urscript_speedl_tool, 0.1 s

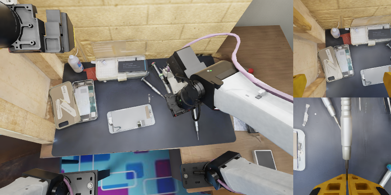R 120 507 175, -7 99 14, 92 1 38, 2. L -194 252 212, -4 87 49, 100 1 6, 94. Camera 570, 4 93 37, 100 -4 0

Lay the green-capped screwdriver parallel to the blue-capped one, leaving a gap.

speedl(in_tool([-0.139, -0.011, -0.026, -0.08, -0.03, 0.37]), a=5) # right
rq_move(254) # right
speedl(in_tool([0.000, 0.000, 0.000, 0.00, 0.00, 0.00]), a=5) # left
rq_move(0) # left
